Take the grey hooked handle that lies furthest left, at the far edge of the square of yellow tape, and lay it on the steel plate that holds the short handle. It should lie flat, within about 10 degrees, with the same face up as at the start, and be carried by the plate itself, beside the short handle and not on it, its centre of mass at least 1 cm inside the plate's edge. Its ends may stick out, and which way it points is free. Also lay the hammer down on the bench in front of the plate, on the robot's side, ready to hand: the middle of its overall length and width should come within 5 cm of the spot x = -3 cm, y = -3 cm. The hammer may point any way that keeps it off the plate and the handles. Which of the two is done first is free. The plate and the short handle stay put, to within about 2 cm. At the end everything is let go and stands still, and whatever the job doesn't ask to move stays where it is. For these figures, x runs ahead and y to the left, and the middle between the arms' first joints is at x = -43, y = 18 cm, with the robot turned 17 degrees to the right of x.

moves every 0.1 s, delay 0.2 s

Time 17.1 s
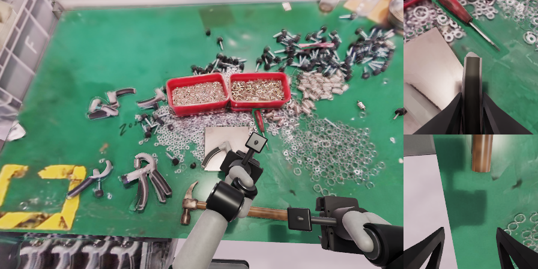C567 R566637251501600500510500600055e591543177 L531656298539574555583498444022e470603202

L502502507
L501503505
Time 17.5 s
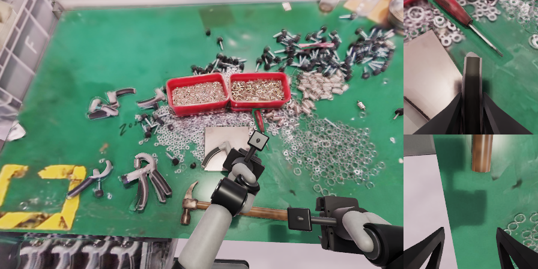C567 R566637251501600500510500599055e591543177 L532658301538574556583499445022e473599205

L500497503501499500517
L499498502500499500516
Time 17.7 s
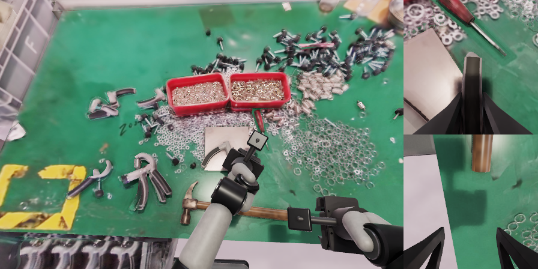C567 R566637251501600500510500599055e591543177 L532659301538574556583499445022e473598205

L498499501
L497499501
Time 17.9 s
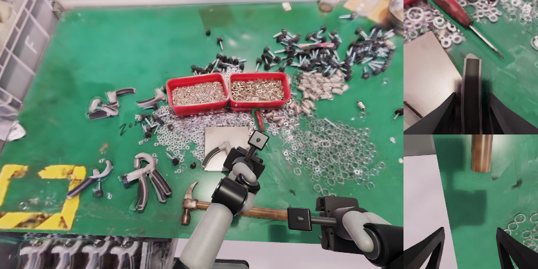C567 R566637251501600500510500599055e591543177 L533659301538573556583499445035e473598206

L497500501
hold
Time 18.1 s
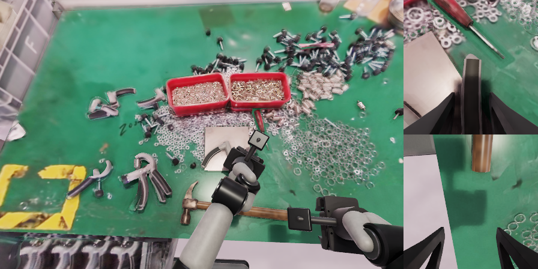C567 R566637251501600500510500599055e591543177 L533659302538573556583499445037e473598206

hold
hold
L500494501
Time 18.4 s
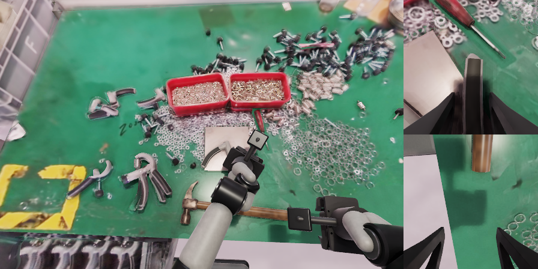C567 R566637251501600500510500599055e591543177 L533659302538573557584499445037e473598206

L500489500
L498478496
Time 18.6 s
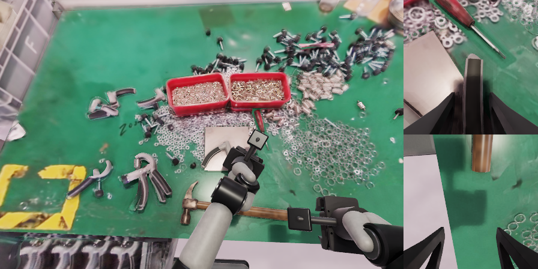C567 R566637251501600500510500599055e591543177 L533659302538573557584499445037e473598206

L497472492
L490471483e483517489
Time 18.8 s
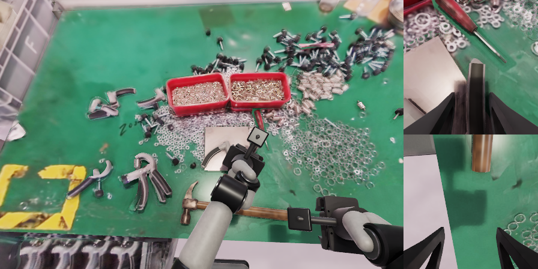C567 R566637251501600500510500599055e591543177 L532654303538573557584499446037e473598205

L485474475
L484482474
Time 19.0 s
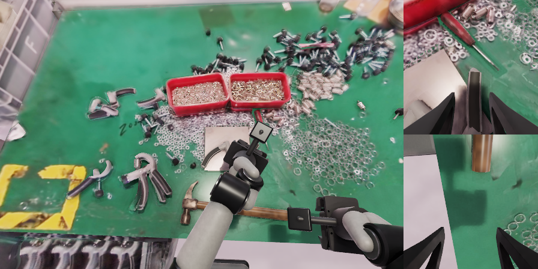C567 R566637251501600500510500599055e591543177 L532645302539572558584499446037e471600204

L485490477
L493500484
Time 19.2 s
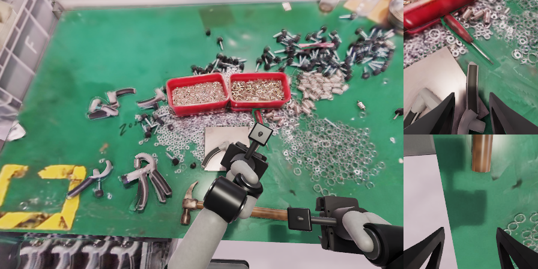C567 R566637251501600500510500599055e591543177 L529639298539572558584499446037e468604202

L498507491
L501505496
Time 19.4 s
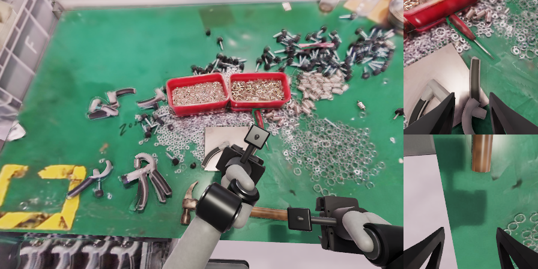C567 R566637251501600500510500599055e591543177 L526636295538572559584499446037e466606200

L501505496
L500505496
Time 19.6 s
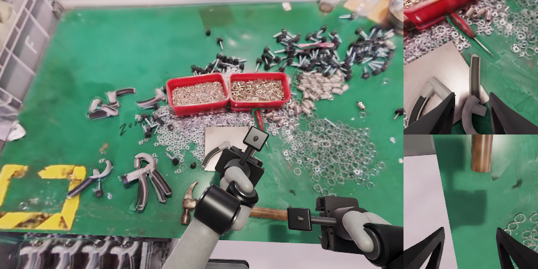C567 R566637251501600500510500599055e591543177 L526636294538572558584499446037e465607199

L500505496
L500503497
hold
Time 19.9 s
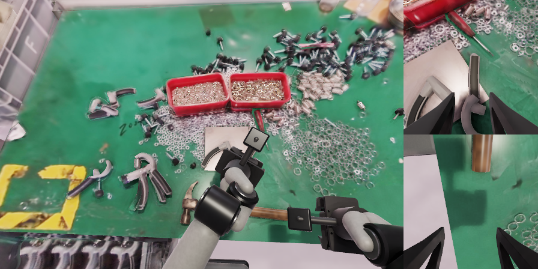C567 R566637251501600500510500599055e591543177 L526636293538572558584499446037e465607199

hold
hold
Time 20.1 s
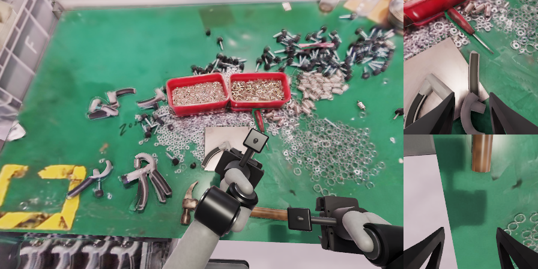C567 R566637251501600500510500599055e591543177 L526637293538573558584499446037e465607199

hold
hold
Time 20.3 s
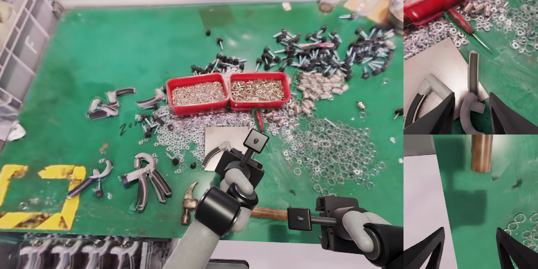C567 R566637251501600500510500599055e591543177 L526637293538573557584499446037e465607199

hold
hold
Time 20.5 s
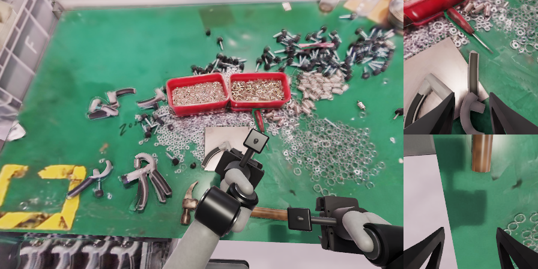C567 R566637251501600500510500599055e591543177 L526637293538573557584499446037e465607199

hold
hold
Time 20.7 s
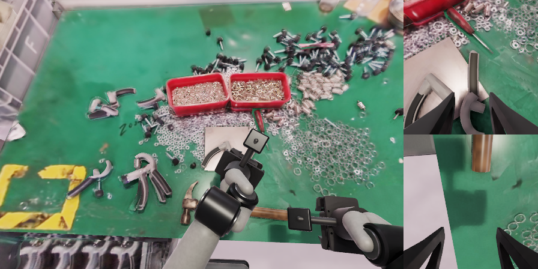C567 R566637251501600500510500599055e591543177 L526637293538573557584499446037e465607199

hold
hold
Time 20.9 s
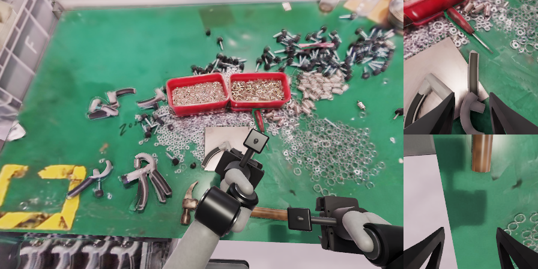C567 R566637251501600500510500599055e591543177 L526637293538573557584499446037e465607199

hold
hold
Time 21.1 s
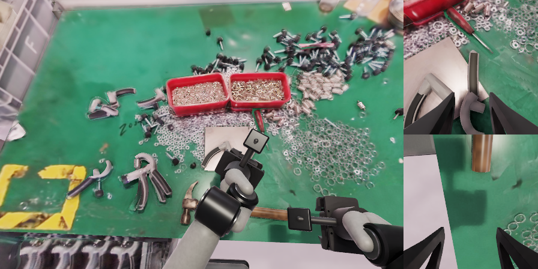C567 R566637251501600500510500599055e591543177 L526637293538573557584499446037e465607199

hold
hold
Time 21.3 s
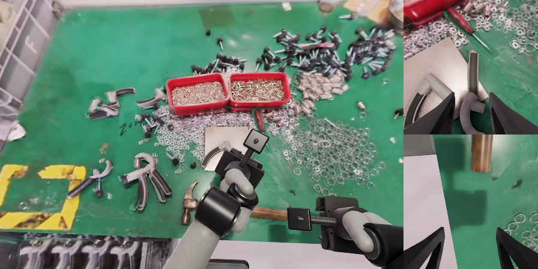C567 R566637251501600500510500599055e591543177 L526637293538573557584499446037e465607199

done
